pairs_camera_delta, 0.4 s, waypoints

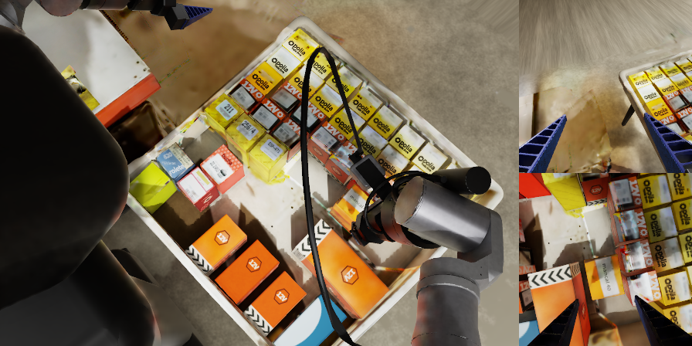R 198 68 974, -21 -1 98, 80 -57 16, 72. L -114 -335 982, 74 -21 64, 44 87 -23, 103. Camera 1104, 0 -26 -96

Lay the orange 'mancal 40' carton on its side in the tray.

R: position x=-6 y=+3 z=+44 grip=+1
